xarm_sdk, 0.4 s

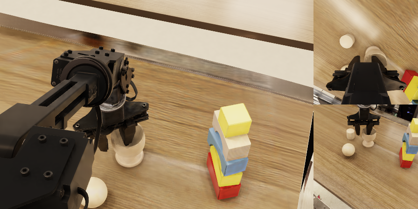R 318 57 60, 6 5 -100, 63 -77 0, 23. Camera -3 -113 589, 59 19 -79, 31 -95 0
arm.set_servo_cartesian([318.2, 56.8, 59.6, -180.0, -4.4, 39.3])
arm.set_gripper_position(381)

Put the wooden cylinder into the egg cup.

arm.set_servo_cartesian([319.2, 69.0, 82.4, -180.7, -3.0, 45.9])
arm.set_gripper_position(438)
